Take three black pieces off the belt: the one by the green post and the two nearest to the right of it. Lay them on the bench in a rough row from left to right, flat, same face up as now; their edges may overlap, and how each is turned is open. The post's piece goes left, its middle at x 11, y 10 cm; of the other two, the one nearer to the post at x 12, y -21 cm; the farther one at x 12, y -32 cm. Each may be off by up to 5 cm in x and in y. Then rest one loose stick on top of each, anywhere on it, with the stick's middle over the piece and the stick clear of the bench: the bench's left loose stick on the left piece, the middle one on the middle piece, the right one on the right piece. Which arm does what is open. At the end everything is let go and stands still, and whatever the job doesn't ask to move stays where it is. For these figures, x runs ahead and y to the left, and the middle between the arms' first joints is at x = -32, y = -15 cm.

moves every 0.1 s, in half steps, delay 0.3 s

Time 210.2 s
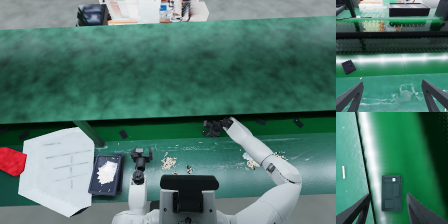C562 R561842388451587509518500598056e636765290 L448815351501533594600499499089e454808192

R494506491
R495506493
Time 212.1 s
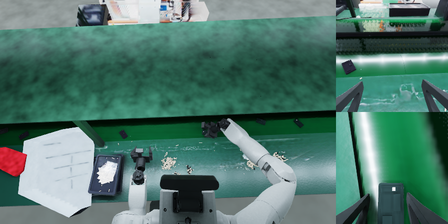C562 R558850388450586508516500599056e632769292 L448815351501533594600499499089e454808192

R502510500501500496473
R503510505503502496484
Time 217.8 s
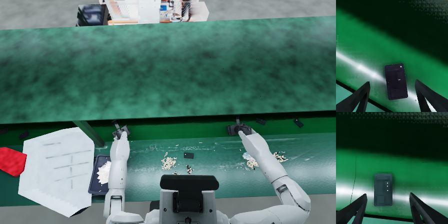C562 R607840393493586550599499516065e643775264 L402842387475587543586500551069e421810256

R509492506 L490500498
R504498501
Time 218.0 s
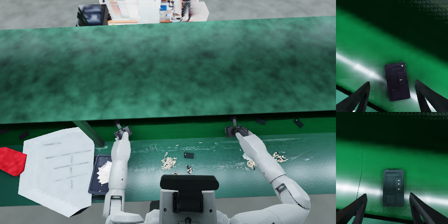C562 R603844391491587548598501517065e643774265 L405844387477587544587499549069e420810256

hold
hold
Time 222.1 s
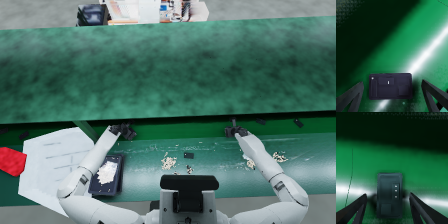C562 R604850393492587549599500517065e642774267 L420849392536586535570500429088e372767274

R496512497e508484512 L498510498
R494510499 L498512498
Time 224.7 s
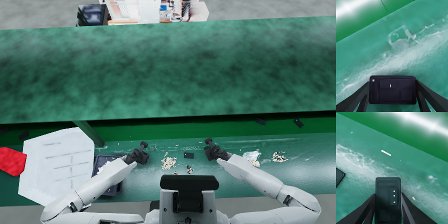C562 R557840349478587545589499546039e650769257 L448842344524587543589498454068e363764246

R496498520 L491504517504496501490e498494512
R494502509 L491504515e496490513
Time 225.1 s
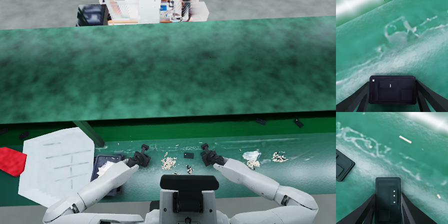C562 R553846344477587543588499548039e649770257 L449846342523587544590498457068e364766245

R490500498 L486492520506498503490
R490498498 L485492518506498503490
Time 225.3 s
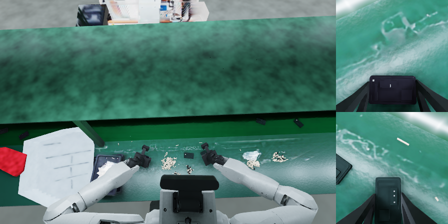C562 R553847345477587544588499548039e648770257 L450848341523587543590498457068e364766245

R490496498e501494508 L485494518506498503490
R492496499 L485494518506496503490
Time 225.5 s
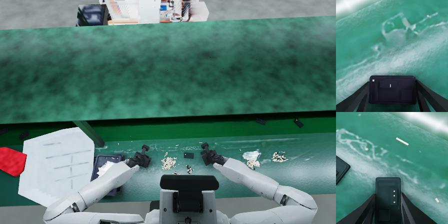C562 R553847345477587544588499548039e648771257 L450848342523587543590498456068e364766246

R494494501 L490494512
R493494503 L492494513
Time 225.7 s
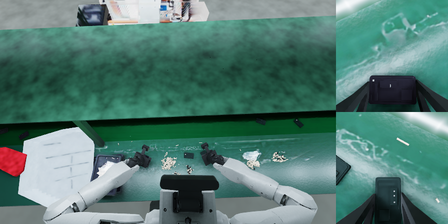C562 R553847345477587544588498548039e648771258 L450848342523587544590498456068e364766246

R496496499 L492492511
R496498499 L495494507
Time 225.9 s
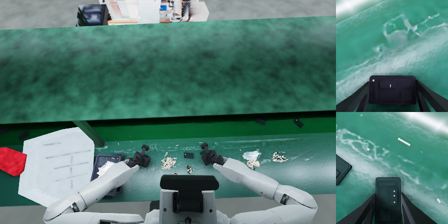C562 R553847345477587544587499548039e648770258 L449848342523587544590498457068e364766246

L497496506
L499496504
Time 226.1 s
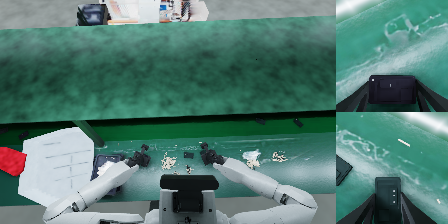C562 R553847345477587544587499548039e648770258 L449848343522587545590499457068e364766246

hold
hold
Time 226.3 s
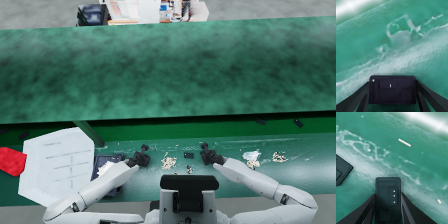C562 R552847345476587544587499548039e648770258 L448848343522587545590499457068e364766246

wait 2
R500498500500500500517 L500498500500500500517
R500494500500500500517 L500496500500500500517
R502482500498498500513 L500482500500500500513
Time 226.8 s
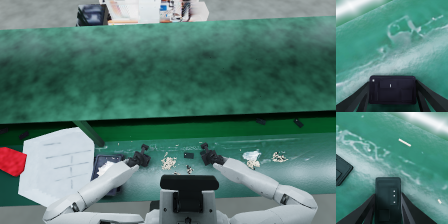C562 R552847345476587544588499548039e648770258 L448847343522587545591500458068e364766246

R502468502498496498500 L500470500
R499468516495478495500 L476458512493488503500
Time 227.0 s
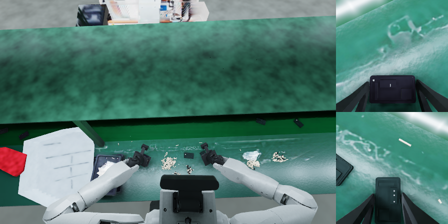C562 R552847345476587544588500548047e648770258 L448847343521587545591500458076e364766246

R498474532491460492500 L447454521485474505500
R503480551492452486478e498460579 L418468536483466505460e487472518
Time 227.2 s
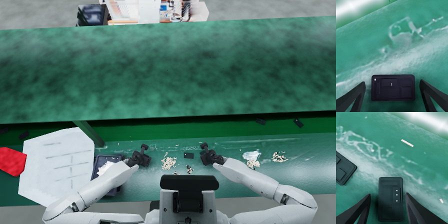C562 R551846344475587542587501549053e649770259 L448846344521586546591500458083e363765246

R501486561491450484478e489456596 L403488542483464505460e490474523
R495492560489440482488e481448615 L386500549481462507460
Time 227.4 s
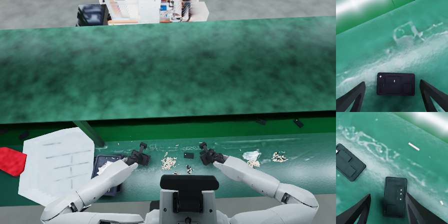C562 R550843344471589536581503559054e649768261 L445841345518588544593499464083e362763247

R494492570488430477500e470438635 L388502549479462504480
R494488580487422473500e460422653 L396500548480462500500
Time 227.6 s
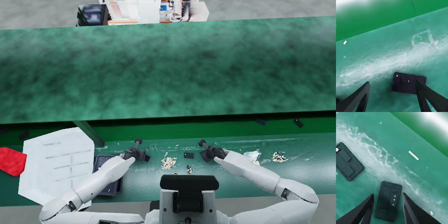C562 R550842348470590531573501568037e649765266 L437838349512591540597498476059e361761248

R496488589488412467500e447412669 L398500549482462501500
R499488595489406461500e436408675 L407504544482464499500e501486539
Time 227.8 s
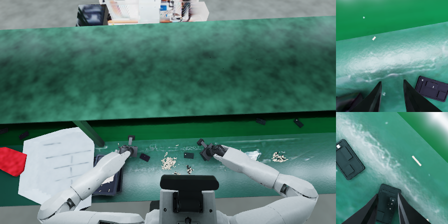C562 R549843349469592525566502575030e648763272 L425839353504594534600499490030e361760250

R502488600489398457500e425408678 L413504543482466497500e500482543
R507490599492400456500e422418665 L432512537487472496500e503488541
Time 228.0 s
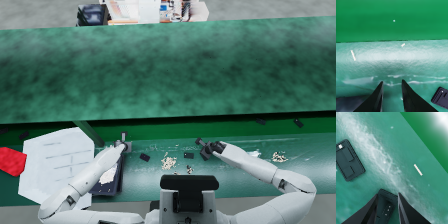C562 R548843352468593520557502582030e647761277 L414838358499596527600500505028e361760253

R513492596494404456500e420430650 L439520536490474498500
R520498583495422460500e430452617 L467522525496486499500
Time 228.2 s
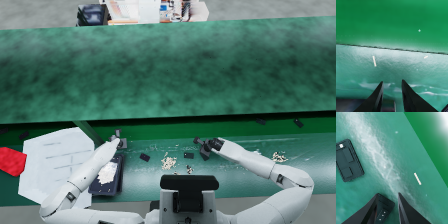C562 R546843354469594515546502589030e645758284 L406840361497598521599500515028e362759256

R520506569496440465500e442474585 L503526507
R515500551500464476500e460488552 L517522497e498492512
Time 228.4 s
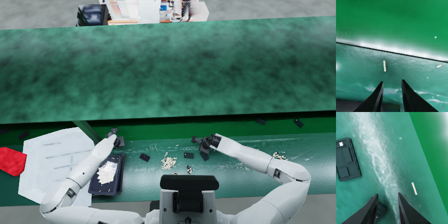C562 R545844358471595509531501595030e642756291 L399842364496599515597500525028e362758259

R499496528503490492500 L509512496e494486509
L499494504
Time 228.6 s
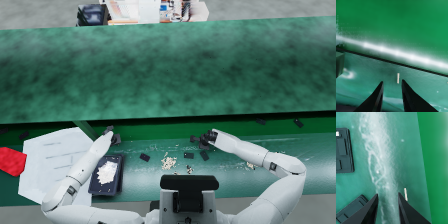C562 R545845361476597503517501599030e639753296 L394842367494599515595501530028e362759260

R506508491 L491482515
R503508492 L495494505
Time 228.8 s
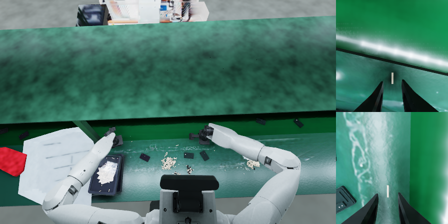C562 R547844369486599501501499600030e633752303 L398847364497599513596500528028e363759261

R503506496
R503504496 L503504496
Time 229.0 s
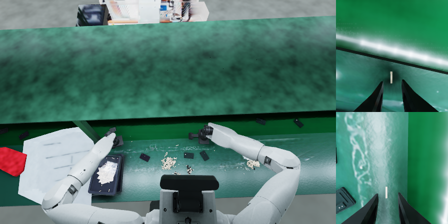C562 R546843369485599502501499600030e633752304 L398845365497599514596499529028e363758262

hold
hold
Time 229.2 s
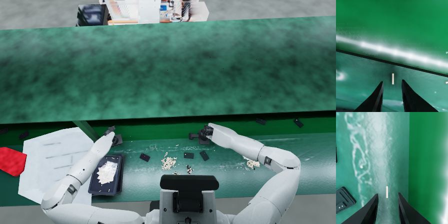C562 R547844368485599501501499600030e633752303 L397844366496599515596499529028e362758262

hold
hold
